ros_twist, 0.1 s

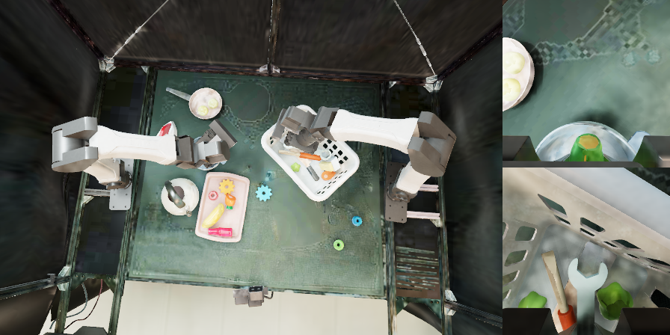R 129 -160 43, 6 17 -98, 95 -32 1, 17. L 108 178 29, 49 -20 -85, -69 -69 -23, 33. Camera -155 15 1030, 21 1 -98, 4 -100 0

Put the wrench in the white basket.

right_twist: {linear: {x: -0.002, y: 0.004, z: 0.000}, angular: {x: 0.00, y: 0.00, z: 0.00}}
right_gripper: {position: 0.001}
left_twist: {linear: {x: 0.000, y: 0.000, z: 0.000}, angular: {x: 0.00, y: 0.00, z: 0.00}}
left_gripper: {position: 0.018}
